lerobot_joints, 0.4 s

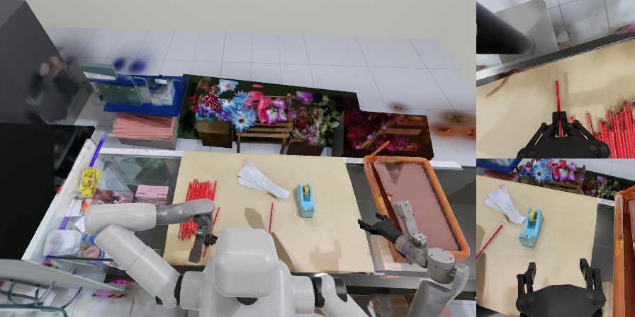R joints -68 44 106 -122 48 60 70, 250 -454 254, 75 27 -60, 33 -94 0, 72. L joints -131 48 132 -133 -11 -31 -69, 205 167 33, -17 4 -98, 23 97 0, 4. Camera -90 37 1126, 57 0 -82, 2 -100 1
{"right_j1.pos": -67.7, "right_j2.pos": 44.4, "right_j3.pos": 106.1, "right_j4.pos": -121.6, "right_j5.pos": 47.7, "right_j6.pos": 59.8, "right_j7.pos": 70.4, "right_grip.pos": 100, "left_j1.pos": -130.7, "left_j2.pos": 48.3, "left_j3.pos": 132.5, "left_j4.pos": -133.4, "left_j5.pos": -11.1, "left_j6.pos": -30.8, "left_j7.pos": -68.6, "left_grip.pos": 5}

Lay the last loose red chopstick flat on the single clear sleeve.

{"right_j1.pos": -67.7, "right_j2.pos": 44.4, "right_j3.pos": 106.1, "right_j4.pos": -121.6, "right_j5.pos": 47.7, "right_j6.pos": 59.8, "right_j7.pos": 70.4, "right_grip.pos": 100, "left_j1.pos": -135.0, "left_j2.pos": 45.9, "left_j3.pos": 132.9, "left_j4.pos": -132.7, "left_j5.pos": -15.0, "left_j6.pos": -31.7, "left_j7.pos": -68.0, "left_grip.pos": 0}
